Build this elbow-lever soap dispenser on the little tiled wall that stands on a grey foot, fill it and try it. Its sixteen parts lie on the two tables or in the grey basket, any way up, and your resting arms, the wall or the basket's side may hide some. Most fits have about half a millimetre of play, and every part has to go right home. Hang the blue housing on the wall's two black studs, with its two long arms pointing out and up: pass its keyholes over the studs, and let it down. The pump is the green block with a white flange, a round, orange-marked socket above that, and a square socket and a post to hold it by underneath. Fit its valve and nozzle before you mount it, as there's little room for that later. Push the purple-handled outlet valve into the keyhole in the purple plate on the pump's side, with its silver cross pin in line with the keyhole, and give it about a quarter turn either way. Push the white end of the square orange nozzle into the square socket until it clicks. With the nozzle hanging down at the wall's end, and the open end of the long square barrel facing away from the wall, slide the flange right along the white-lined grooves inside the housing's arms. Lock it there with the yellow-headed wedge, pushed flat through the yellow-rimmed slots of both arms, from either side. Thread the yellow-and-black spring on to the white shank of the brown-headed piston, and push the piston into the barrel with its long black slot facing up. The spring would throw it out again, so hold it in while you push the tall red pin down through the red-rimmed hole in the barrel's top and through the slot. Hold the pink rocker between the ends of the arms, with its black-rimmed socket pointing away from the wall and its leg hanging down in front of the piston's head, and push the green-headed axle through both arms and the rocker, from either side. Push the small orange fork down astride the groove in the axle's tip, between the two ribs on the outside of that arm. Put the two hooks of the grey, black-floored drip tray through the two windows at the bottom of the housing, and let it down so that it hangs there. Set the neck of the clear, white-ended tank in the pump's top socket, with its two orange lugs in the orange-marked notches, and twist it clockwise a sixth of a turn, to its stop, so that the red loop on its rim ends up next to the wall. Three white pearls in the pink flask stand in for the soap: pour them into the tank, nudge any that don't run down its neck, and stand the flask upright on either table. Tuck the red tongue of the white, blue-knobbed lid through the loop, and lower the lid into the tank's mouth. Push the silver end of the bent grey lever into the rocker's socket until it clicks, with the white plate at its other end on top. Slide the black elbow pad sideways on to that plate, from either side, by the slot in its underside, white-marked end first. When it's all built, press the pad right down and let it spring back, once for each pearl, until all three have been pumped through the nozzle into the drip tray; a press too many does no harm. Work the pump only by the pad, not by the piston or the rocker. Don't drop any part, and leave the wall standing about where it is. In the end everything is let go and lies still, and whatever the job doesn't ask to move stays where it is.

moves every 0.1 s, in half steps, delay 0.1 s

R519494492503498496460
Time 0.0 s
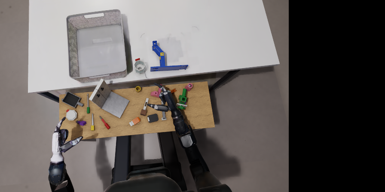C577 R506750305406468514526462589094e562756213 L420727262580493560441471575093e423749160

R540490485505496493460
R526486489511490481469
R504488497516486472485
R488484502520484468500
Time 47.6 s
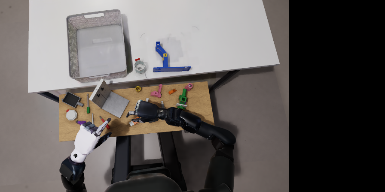C577 R481746276426545449435431533030e585733251 L463697261569539561513411543093e422753189

R531510569533504478500
R532514561531502476500
R534516559531500476500e516442543
R536510561531500476500e516436545
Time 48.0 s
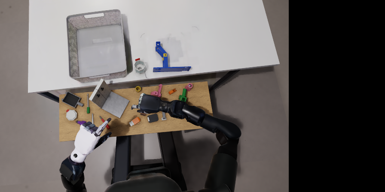C577 R487752286436566461424438518030e587725258 L463697261569539561513411543093e422753189

R542496578535504477500
R541488582535506479500
R543496572531504478500
R543498568530504476500e510440532
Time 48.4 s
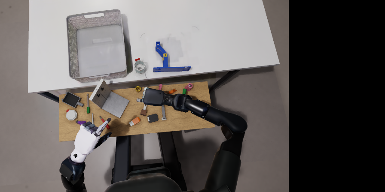C577 R495753300448583479415448506030e590715264 L463697261569539561513411543093e422753189

R530494548520502485500e508446527
R528474558524502489500
R535474567528504484500
R530486548520504487500
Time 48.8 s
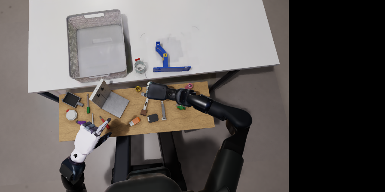C577 R502753309460591493409460500030e591707268 L463697261569539561513411543093e422753189

R532484549518504486500e504456517
R539486556522504483500e504450519
R533470557524504487500
R530462559524504489500
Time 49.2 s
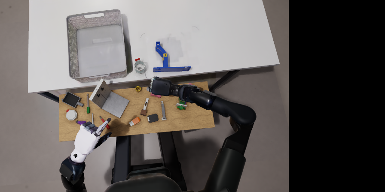C577 R508754316470595503405470498030e592701270 L463697261569539561513411543093e422753189

R539472558522504483500
R538480549518504484500
R537472551520504487500
R541472552522504483500e503458510
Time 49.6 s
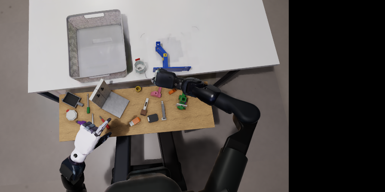C577 R516749328481596520402482496030e593694271 L463697261569539561513411543093e422753189

R540472548520504485500e503458510
R535454555522504487500
R533454553522504489500
R531468540518504488500
